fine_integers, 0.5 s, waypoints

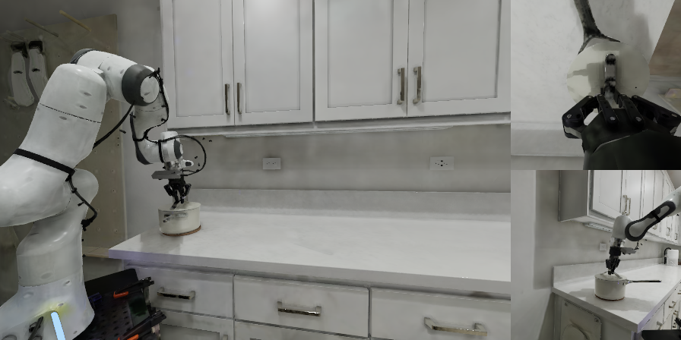R 424 390 149, 14 11 -98, -68 73 -1, 22. Camera 94 -683 356, 60 80 -5, 80 -60 -2
42428,39043,14920,-10916,27565,796,2175

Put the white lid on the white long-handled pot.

42222,39167,14612,-10925,27650,838,4985
